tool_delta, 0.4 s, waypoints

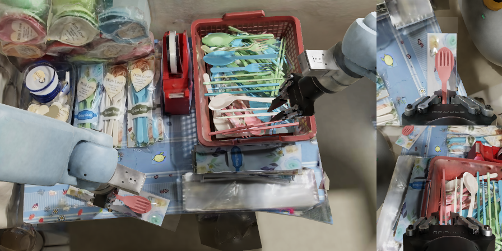R 182 948 370, -41 91 -7, -17 0 99, 22. L -164 1035 211, 0 100 0, -32 0 -95, 11. Camera 1078, 0 94 34, 100 0 0

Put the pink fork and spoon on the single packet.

R499500500500500500499 L501500510500500500489
